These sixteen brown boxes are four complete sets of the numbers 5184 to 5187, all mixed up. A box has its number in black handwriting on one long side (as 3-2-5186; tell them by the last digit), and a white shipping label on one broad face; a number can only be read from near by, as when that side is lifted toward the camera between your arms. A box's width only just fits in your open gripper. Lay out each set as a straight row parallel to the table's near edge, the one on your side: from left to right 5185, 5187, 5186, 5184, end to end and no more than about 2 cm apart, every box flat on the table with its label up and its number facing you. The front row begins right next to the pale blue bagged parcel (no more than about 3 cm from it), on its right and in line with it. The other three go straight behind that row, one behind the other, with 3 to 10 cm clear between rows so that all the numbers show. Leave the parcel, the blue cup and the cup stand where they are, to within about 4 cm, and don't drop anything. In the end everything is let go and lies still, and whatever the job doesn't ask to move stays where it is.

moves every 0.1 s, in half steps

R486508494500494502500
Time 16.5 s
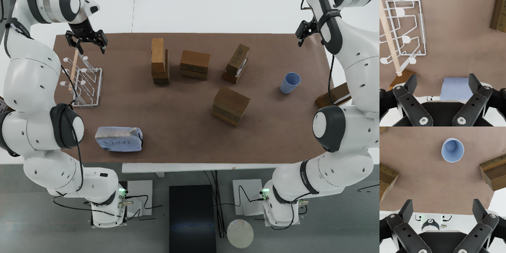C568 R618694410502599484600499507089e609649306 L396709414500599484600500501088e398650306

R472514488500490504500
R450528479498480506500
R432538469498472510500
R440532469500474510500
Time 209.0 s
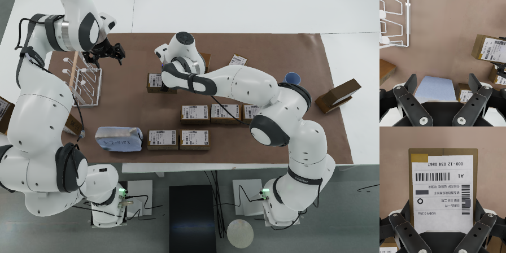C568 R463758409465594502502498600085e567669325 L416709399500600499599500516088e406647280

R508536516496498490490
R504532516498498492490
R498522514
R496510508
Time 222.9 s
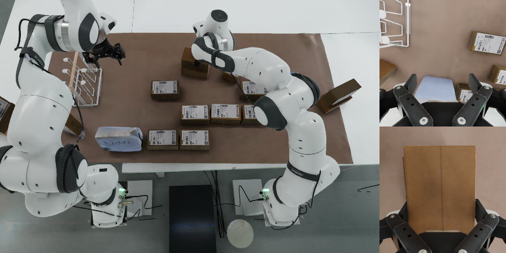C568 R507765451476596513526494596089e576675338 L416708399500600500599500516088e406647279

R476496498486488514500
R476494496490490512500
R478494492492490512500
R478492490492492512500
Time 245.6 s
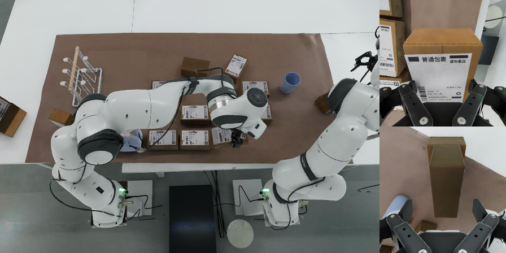C568 R691741401468594486545502411089e630662327 L542751336489599499508500400079e433661311

R512536496496498496500 L504552538496510528490
R506532494 L498548540498510528490
R502530492 L498544538496508526490
R498528490 L496540540496506522490
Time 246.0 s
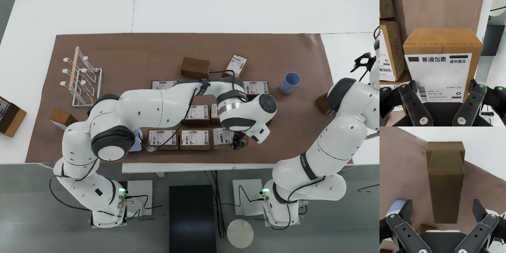C568 R693744401469594486544501410089e630663328 L543756336479598501502501400079e440666315

R496528488 L495536542496506520490
R494528488 L493534542496506518490
R494526488 L493534542496504516490
R494524488 L490534540498502516490
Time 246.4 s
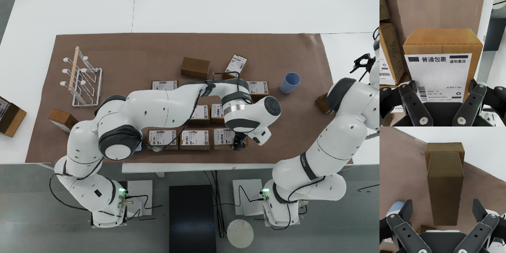C568 R693745401469594486544501410089e630663328 L544759336475597501498501400079e444669316

R494520490 L490530540498500514490
R494520490 L490524540498500512490
R494518490 L490520540498498510490
R494518490 L489516542498498510490
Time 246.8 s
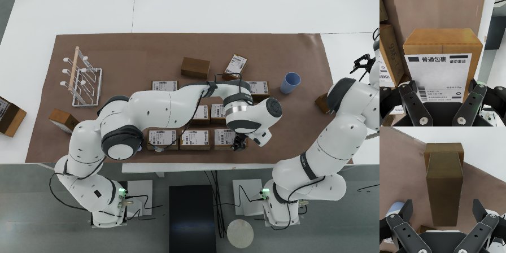C568 R693746401469594485544501410089e630663328 L544760336474596502497501400079e445671317

R492516492 L487516542498498510490
R492510494 L487516542498498510490
R494504496 L492516534496498508490
R496498498 L500512524
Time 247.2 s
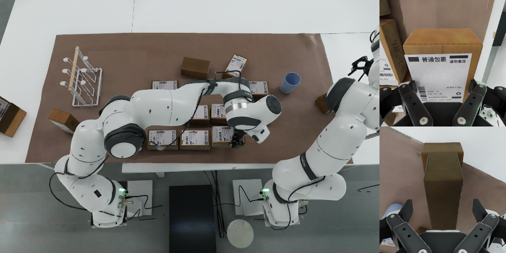C568 R692748400469594484545499411089e630663329 L542762340470595501498500400079e446673318

R498494498 L504504512
R498494498 L504496504
R498494498 L502492498
R498494498 L498490496
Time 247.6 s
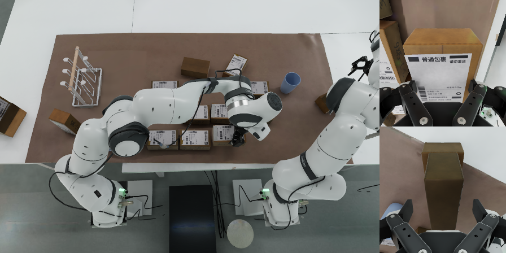C568 R692748400470594484546500411089e630663328 L543763341469595499498499400079e448675320

R498494498 L496492496
R498496498 L494494498
L492496500
L492496500
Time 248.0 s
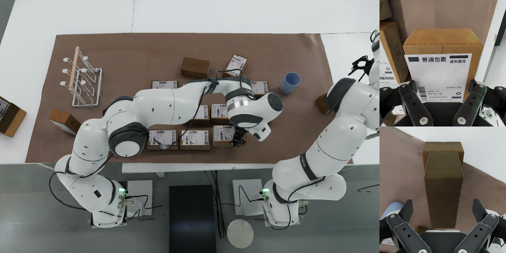C568 R692747400469594485546500411089e630662328 L543763341469595500498499400079e448675319

L492496500
L492496500
L492498500
L492500500
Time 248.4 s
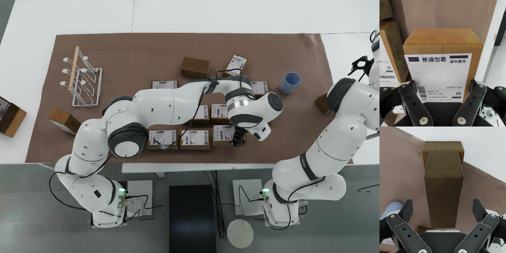C568 R692747400469594484546500411089e630662328 L543762341469595500498499400079e448675319

L494502500
L496502500
hold
hold
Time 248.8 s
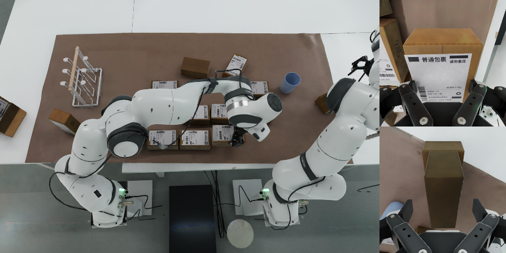C568 R692747400469594484546500411089e630662328 L542762341469595500498500400079e447674319

hold
L504502500
L504502498
R494518496 L506502500504498498490
R488534492 L508502500506498498490
R482550488 L508512500506498498490
R478558486 L504524500506498500490
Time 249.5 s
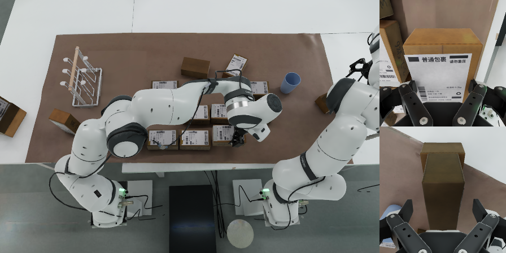C568 R691752399469594484545500411089e630662328 L542763341470595501498501400079e447674319

R476554486 L504538500
R476548486 L502548500
R480528490 L504554502
R486512492 L504558504
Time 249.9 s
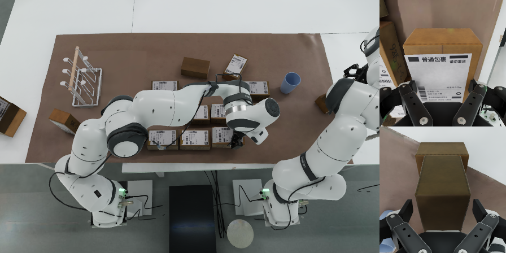C568 R689760398469594484545500411089e629662328 L542768340470595503497502400079e447674319

R492500496 L508548504
R496496496 L510546504
R496496498 L512542504
R496498498 L512538504
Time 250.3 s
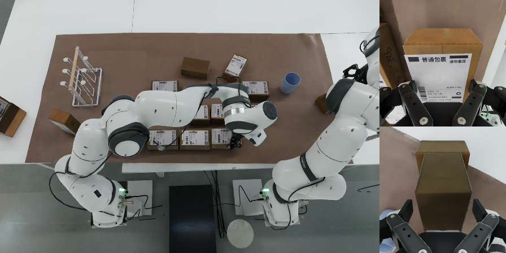C568 R688759398469594485546500411089e628661327 L541772340469595503497502400079e447675320

L512538504
L512536504
R504502498 L512532504
R504502498 L512530504
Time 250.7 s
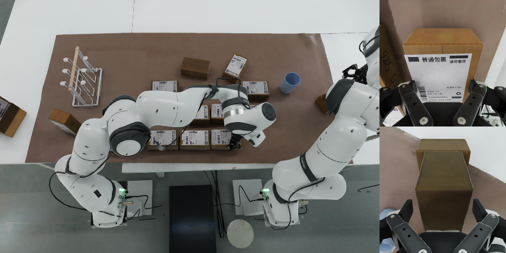C568 R687759397469594485546500411089e628661326 L541775340469595503497502400079e448676320

L512530502
L512530502
L512528502
L512524504
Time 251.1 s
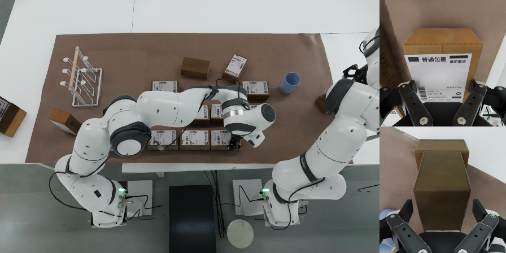C568 R688759397469594485546500411089e628661326 L541777340469595503497502400079e448676321

L512520504
L512518504
L512516502
L512512500
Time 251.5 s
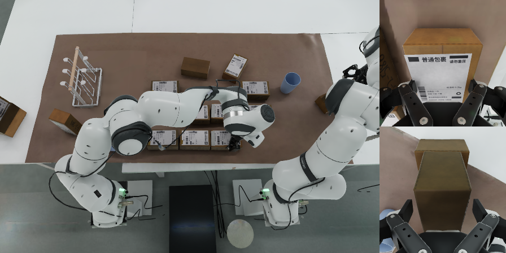C568 R688759397469594485546500411089e628661326 L541779341469595503498503400079e449677321

L512504500
L510500500
L506500500
hold
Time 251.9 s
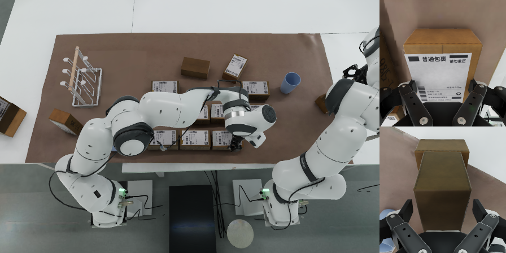C568 R688759397469594485546500411089e628661326 L543779341470595503499503400079e450678321

hold
L496500500
L496500500
L496500500
L496500500
L496500500
L496500500
L496500500
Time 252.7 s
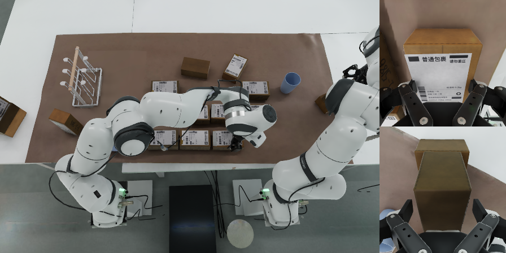C568 R688759397469594485546500411089e628661327 L543779341469595503499503400079e450678321

L496500500
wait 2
R502500502500500498460 L498500498500500500514
R502498502500500498460 L498500498500500500509
R500498502500500500460 L502492494500500500509
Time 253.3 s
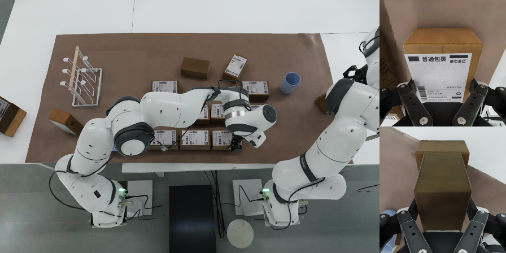C568 R688760397470594485546500411065e628661327 L543779341469595503499503400085e450678321

R500498500498500500460 L504482492500500500507
R500496500498500500460 L510466492502500498500
R498498500498500500460 L516450490
R498490500498500500460 L514434494510502496500
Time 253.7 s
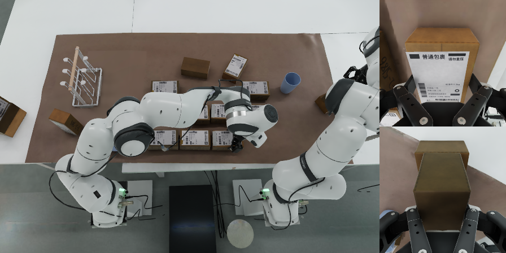C568 R688759397470594485546500411055e628661327 L544777340469595503499503400088e450678320

R498482500498500500460 L508422500518504494500
R492464498 L496418506530506494500
R486446496498502500490 L482414508540508492500
R468426490498506500490 L470422508544510491500
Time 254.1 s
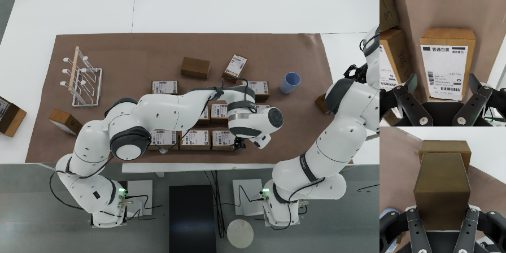C568 R688757399470594485547500411055e627660326 L546768342471594516496516401088e449674316

R452410487498510500490 L460432508544512491500
R450416483498510500490 L462450506536510492500
R438414479498512500490 L462460508532508492500
R428418475498514500490 L466464510530508492500
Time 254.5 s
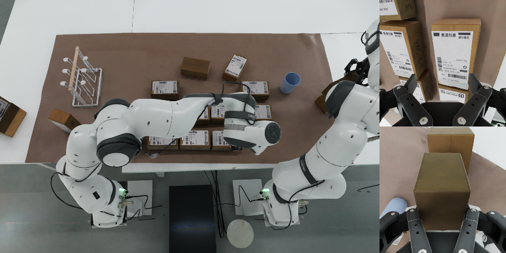C568 R682747399470594485544500410055e625657322 L542761343475591534493533406088e444667311

R418422471498516500490 L468466512532508490500
R408424467500516500490 L468464510532508490500
R404424465500516500490 L466462508532510490500
R400424463500516502490 L466458508532510490500
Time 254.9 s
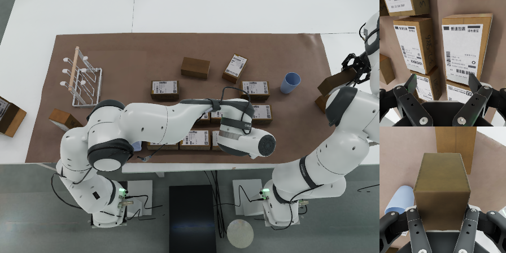C568 R672737399471595487539500408055e621653314 L540757345479585547491546412088e440663307

R420438463500514502490 L470466506524508492500
R420440463498514502490 L468466506524508492500
R420440465498514500490 L468466508526508492500
R412436465498514500490 L468464510528508490500
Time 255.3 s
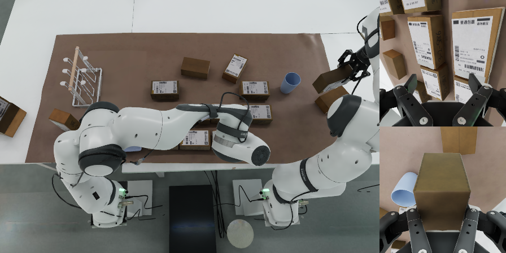C568 R663729398469595489534500406055e619650306 L538753347482580558489557418088e436659303

R424446469498512500490 L472470504524508492500
R422442465498514500490 L470468504524508492500
R422440463498514500490 L468466506526508490500
R416434463498516500490 L466466508528510490500
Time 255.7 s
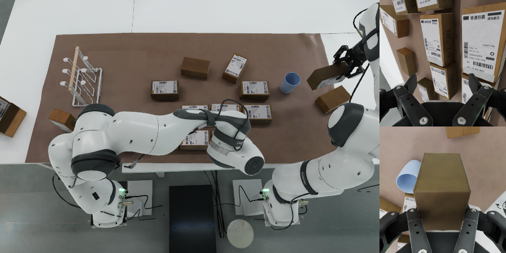C568 R653722397469595490530500405055e617648300 L536749348486572568489567426088e433657300

R430444465500512500490 L468472504522508492500
R426444465500512498490 L464470504522508492500
R422444463498514498490 L464468504524510492500
R414440461498516498490 L462468508526510490500
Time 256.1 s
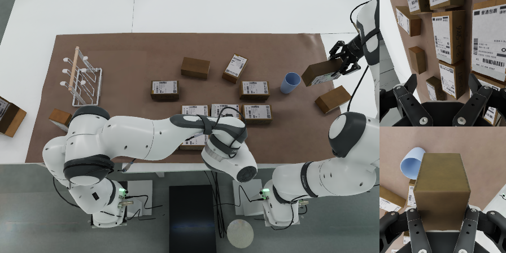C568 R643714396468595492525501403055e616647293 L534746350490564576489575435088e430655297

R430452463498514498490 L466474504520508492500
R426456463498514498490 L462474502522510492500
R420460461498514500490 L460472504524510492500
R408460461498516500490 L458470507528512490500
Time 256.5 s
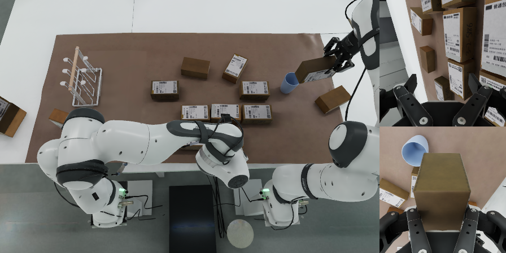C568 R633708395469595493521500402055e614646288 L532743351494555583489582444088e427653294

R426468463500512500490 L462478502520508492500
R420474463500514500490 L460476502520510492500
R414480461500514502490 L460474506522510492500
R400482463500516502490 L456472509526512492500
